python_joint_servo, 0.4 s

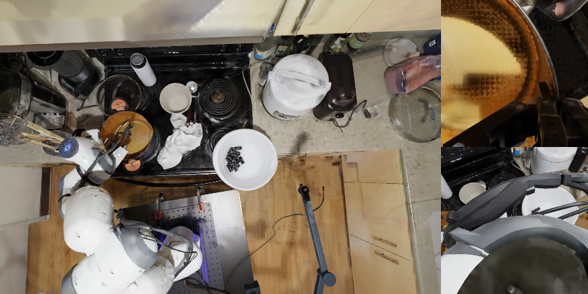R joints 9 7 16 -138 -4 145 -18, 446 216 117, 0 0 -100, -71 70 0, 6. Camera 261 -240 1250, 12 -2 -99, -19 -98 0
arm.servo_j([0.165, 0.120, 0.284, -2.413, -0.064, 2.528, -0.315])
arm.gripper.move(0.006)

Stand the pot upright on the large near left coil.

arm.servo_j([0.175, 0.130, 0.290, -2.432, -0.076, 2.555, -0.287])
arm.gripper.move(0.000)
